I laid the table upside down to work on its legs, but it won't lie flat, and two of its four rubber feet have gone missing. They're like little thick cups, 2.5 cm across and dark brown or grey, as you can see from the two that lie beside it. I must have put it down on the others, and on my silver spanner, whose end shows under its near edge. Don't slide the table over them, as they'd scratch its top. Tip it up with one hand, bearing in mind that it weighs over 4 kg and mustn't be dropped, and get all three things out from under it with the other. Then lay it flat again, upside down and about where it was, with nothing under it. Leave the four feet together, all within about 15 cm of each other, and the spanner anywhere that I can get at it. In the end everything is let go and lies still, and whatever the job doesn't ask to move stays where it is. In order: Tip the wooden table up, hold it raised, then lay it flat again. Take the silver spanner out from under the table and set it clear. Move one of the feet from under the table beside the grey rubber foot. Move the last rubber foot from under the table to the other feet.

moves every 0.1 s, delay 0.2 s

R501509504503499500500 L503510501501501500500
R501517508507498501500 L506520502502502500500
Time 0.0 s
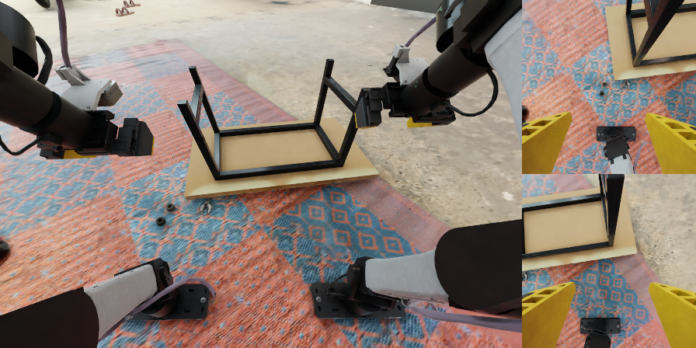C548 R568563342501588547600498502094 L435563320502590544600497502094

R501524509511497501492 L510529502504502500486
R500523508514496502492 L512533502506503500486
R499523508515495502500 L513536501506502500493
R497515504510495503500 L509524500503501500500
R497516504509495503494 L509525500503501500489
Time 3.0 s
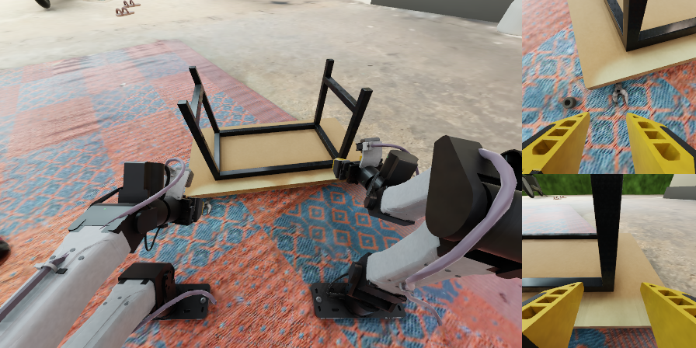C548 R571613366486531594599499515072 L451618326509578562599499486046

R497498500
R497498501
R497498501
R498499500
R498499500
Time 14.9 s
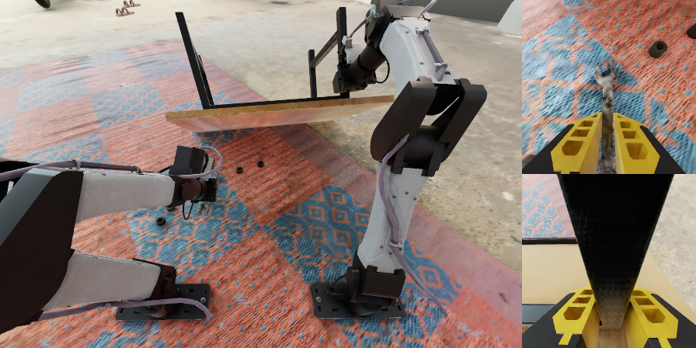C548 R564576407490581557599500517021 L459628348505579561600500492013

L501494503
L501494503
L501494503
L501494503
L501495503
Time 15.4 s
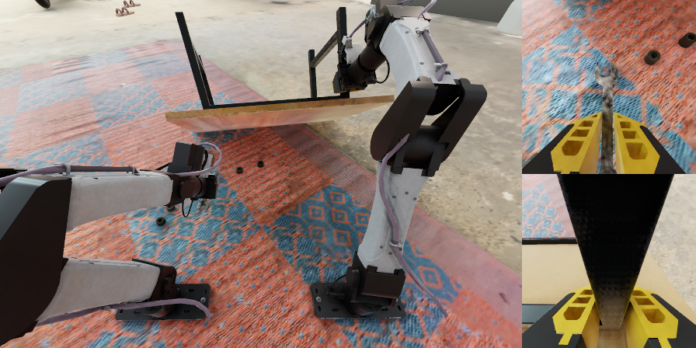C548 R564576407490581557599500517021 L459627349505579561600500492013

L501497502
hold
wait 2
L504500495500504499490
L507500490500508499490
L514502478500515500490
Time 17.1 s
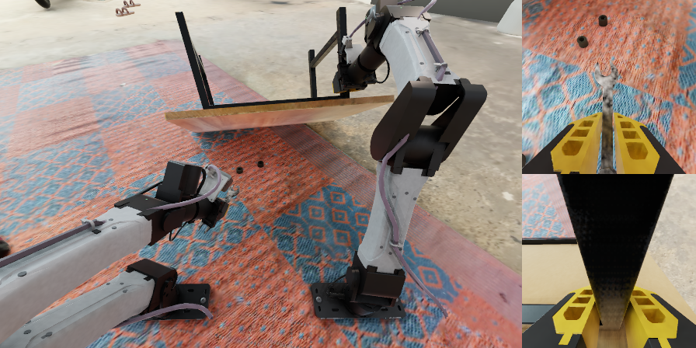C548 R564576407490581557599500517021 L475623328538575554581501442013

L514521466495519501490
L511520472495516501490
L508522477495512501490
L505524480495509501490
L503526482495508501490
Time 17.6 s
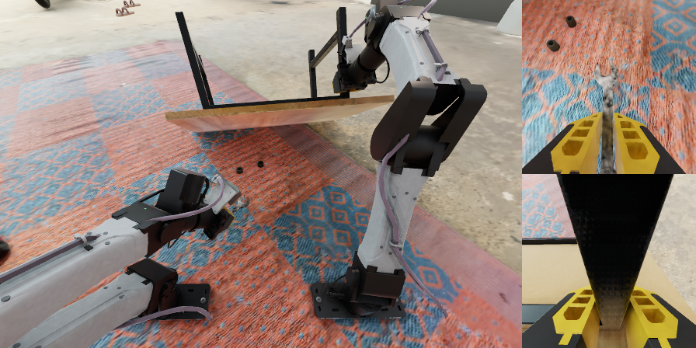C548 R564576407490581557599500517021 L480624321546576547570502428013

L502525483495507501490
L502525483495507501490
L502525483495506501490
L501525483494506501490
L500523483494506501490
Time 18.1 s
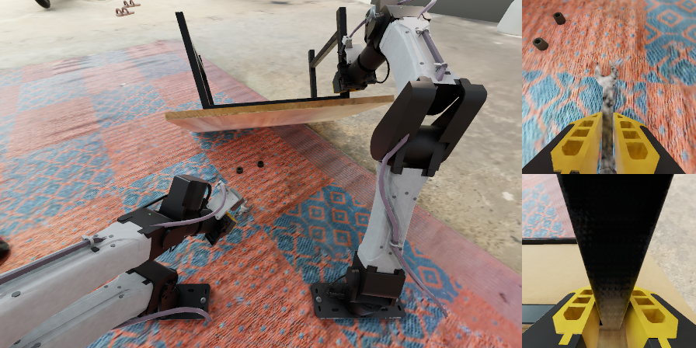C548 R564576407490581557599500517021 L481628320548575546567503426013

L500521484494505501490
L500518485495505501490
L499517485495504501490
L499517485495504501490
L499516486495504501490
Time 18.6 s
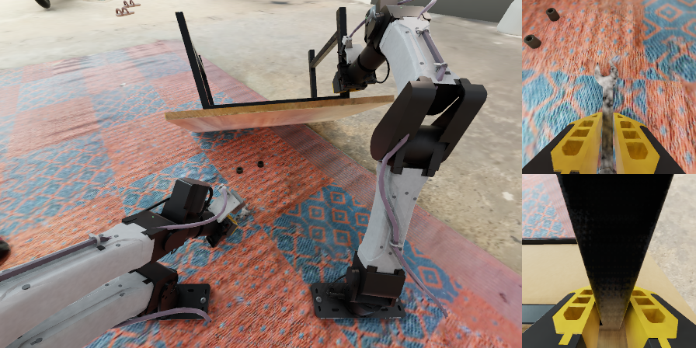C548 R564576407490581557599500517021 L481630319548575545566503425013

L499515487495504501490
L500512489496503501490
L500507493497502500490
L500504496
hold
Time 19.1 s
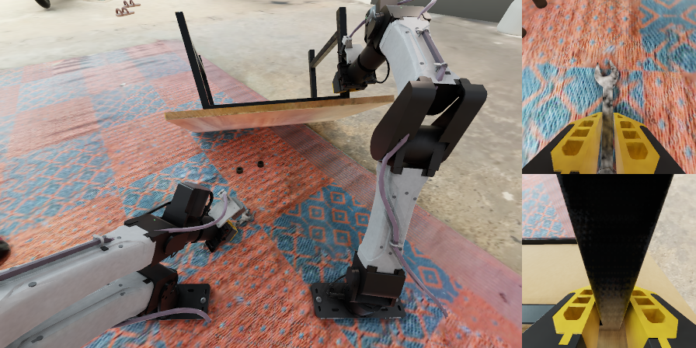C548 R564576407490581557599500517021 L481633316549577540563500423013

hold
hold
hold
L499501500500500500537
L500501500500500500537
L499501500500500500524
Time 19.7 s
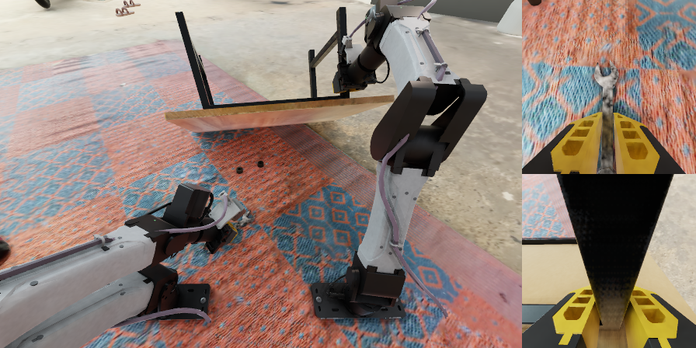C548 R564576407490581557599500517021 L482634316550577539562500422025

hold
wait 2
L497487500
L495475500500499500500
L503472519503496499500
L513473540508493496500
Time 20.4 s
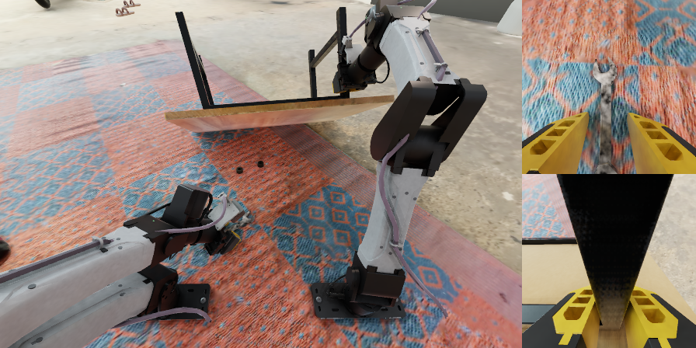C548 R564576407490581557599500517021 L479634313548580536563497422048

L515479547507491497500
L512489544503489498500
L513490547503488497500
L515490549504487497500
L511491535503490498500
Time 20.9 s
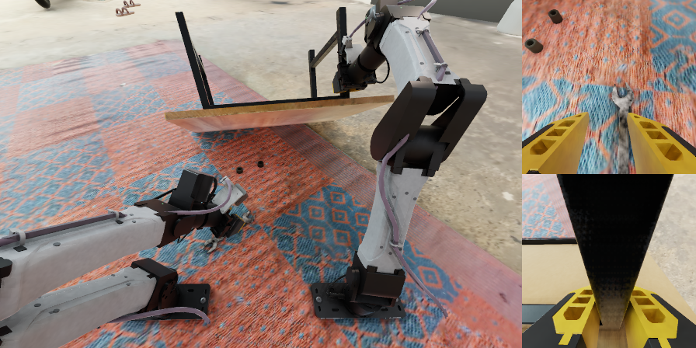C548 R564576407490581557599500517021 L484629328548575545569501427048

L511491535502489498500
L513490541504489497500
L516489550505488497500
L511491537503490498500
L511492536503490497500
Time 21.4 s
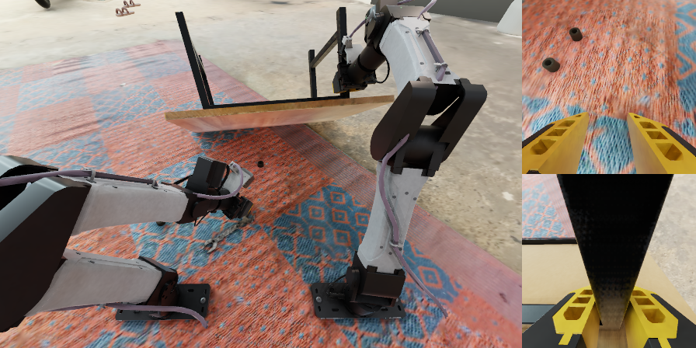C548 R564576407490581557599500517021 L488629343544573553576501435048

L514491542504489497500
L517491549505488497500
L513491537504490497500
L512492537504489497500
L512492538504489497500
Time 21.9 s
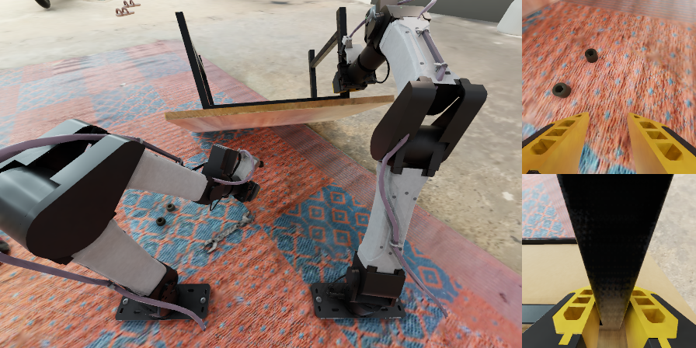C548 R564576407490581557599500517021 L492630356540571559582501443048

L514492541504489497500
L512492536504490497500
L510492527503492498500
L509492523503494498500
L510493522503495498500
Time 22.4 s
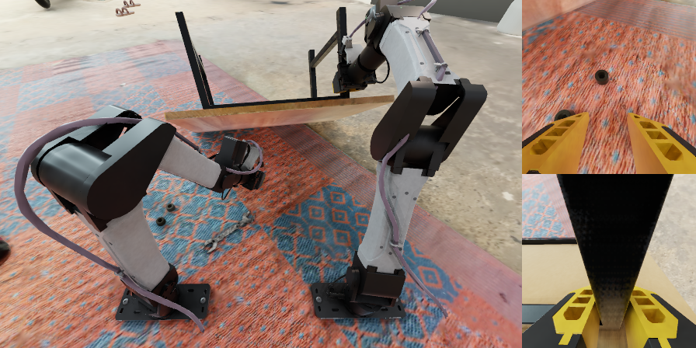C548 R564576407490581557599500517021 L495630367536569563587500451048

L510494521503495498500
L509494519503495498500
L509493518503495498500
L509492518503496498500
L509493518503496498500
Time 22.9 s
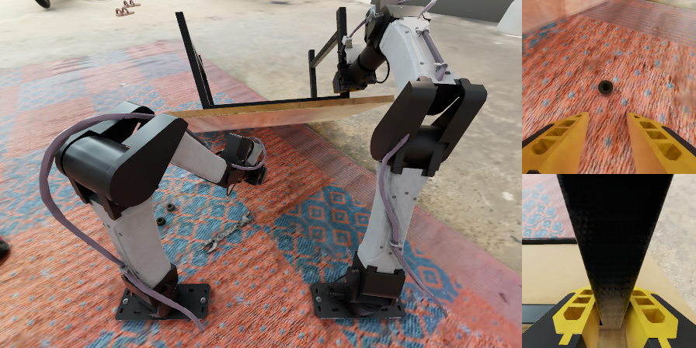C548 R564576406490581557599500517021 L497631372534568565588500453048

L509493517503496498500
L508493514503496499500
L507492511502497499500
L506491510502497499500
L506491510502497499500
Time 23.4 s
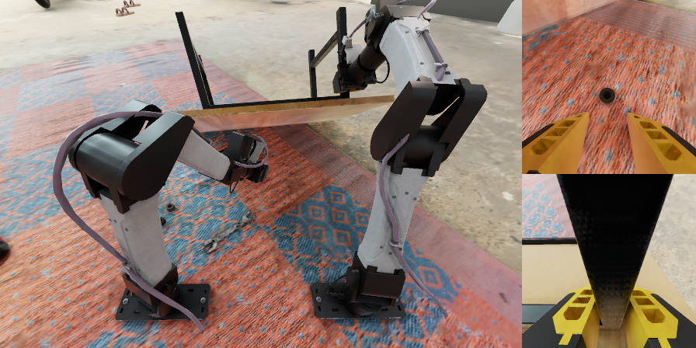C548 R564576406490581557599500517021 L498632374534567566589500455048

L505493508502497499500
L505493508502497499500
L504495506
L502497504
L501499502
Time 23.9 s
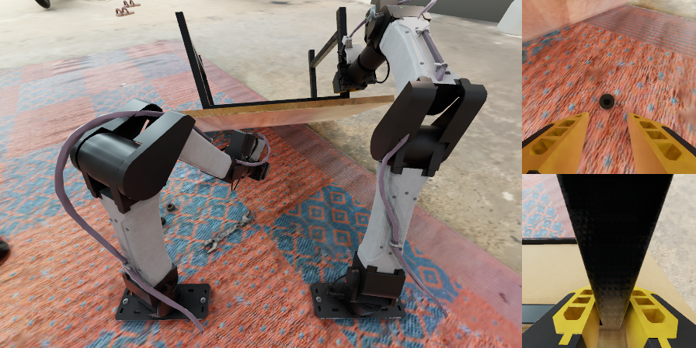C548 R564576406490581557599500517021 L499630376533566568590500456048

hold
hold
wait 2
L503504506
L505507513
L506510517
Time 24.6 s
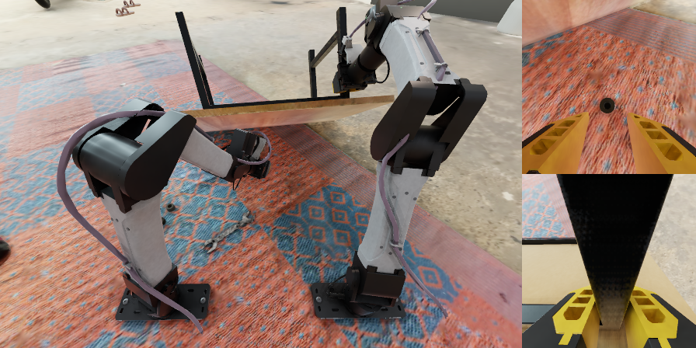C548 R564576406490581557599500517021 L499630377532566568590500457048

L505510518
L503505513
L501501507
L499498503
L499498502
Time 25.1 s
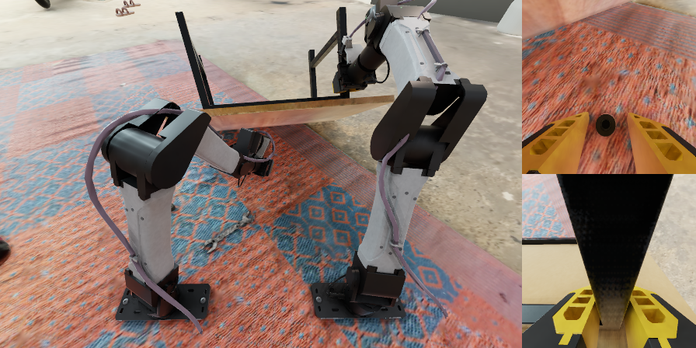C548 R564576406490581557599500517021 L502634382532567567590500457048

L499498502501501499460
L499498502501501499460
L499499502501501499475
L498499501501500500479
L498500500500500500479
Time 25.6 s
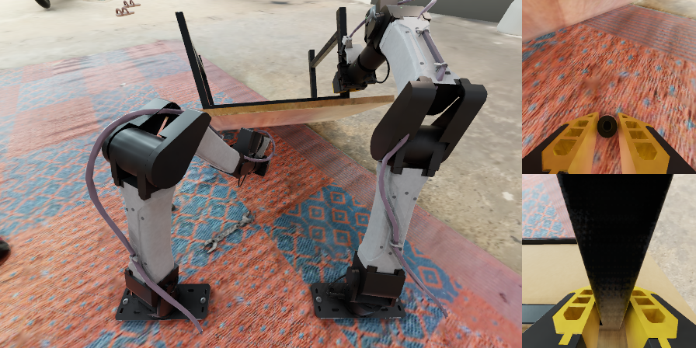C548 R564576406490581557599500517021 L502633383532566568590500457023

L498501500500501500479
L498501500
hold
L499496495
L497490491
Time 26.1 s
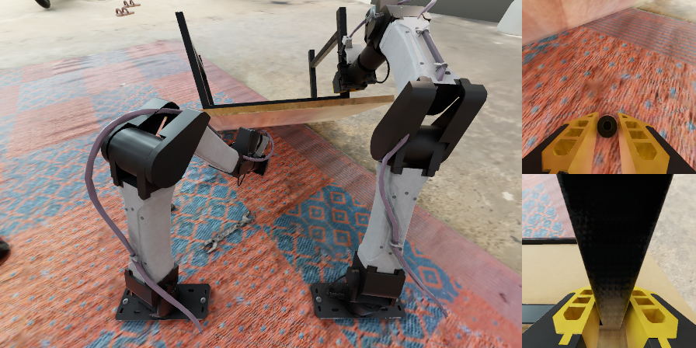C548 R564576406490581557599500517021 L501633384533565568590500457023

L493484484
L490477478
L493476484
L497481491
L498491494
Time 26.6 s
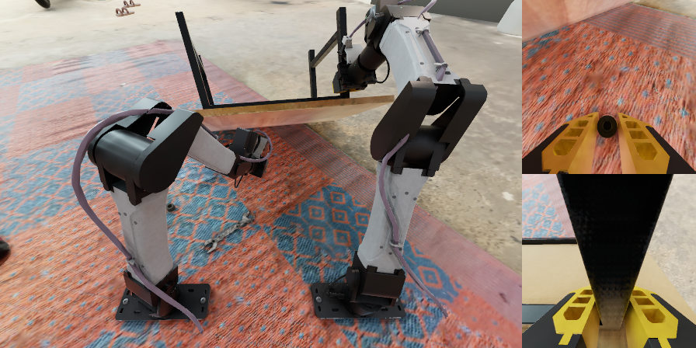C548 R564576406490581557599500517021 L499629379533566568590500457023

L498496493
L498495494
L498495494
L499494496
L500494498
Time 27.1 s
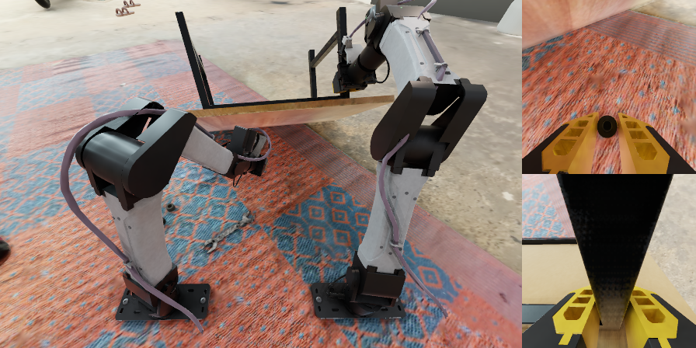C548 R564576406490581557599500517021 L499629378532566568590500457023

L500497499
hold
hold
hold
hold
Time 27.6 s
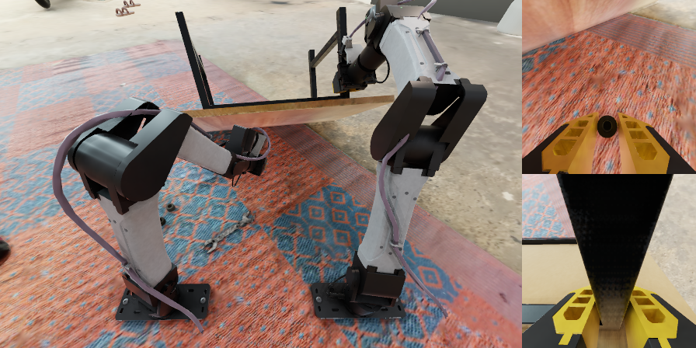C548 R564576406490581557599500517021 L499627378533565568590500457023

hold
L494500497499497500490
L487500494499495500490
L474499490499490500490
L463498488500486500490
L461497490500484499490
L459497491500483499490
L458497491501482499490
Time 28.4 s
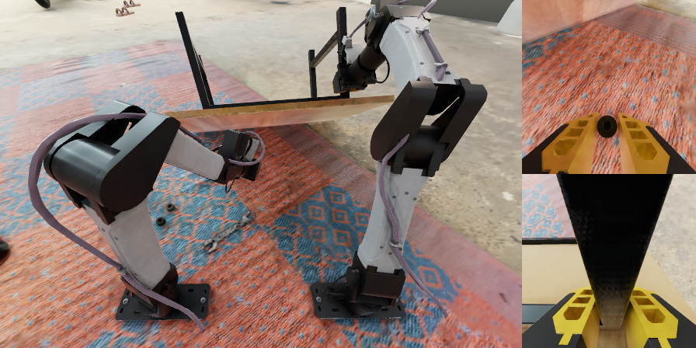C548 R564576406490581557599500517021 L490628371527568569593500463023

L455497489501481499490
L454498488500480499490
L454497489500480499490
L454498488500480499490
L454500486500480499490
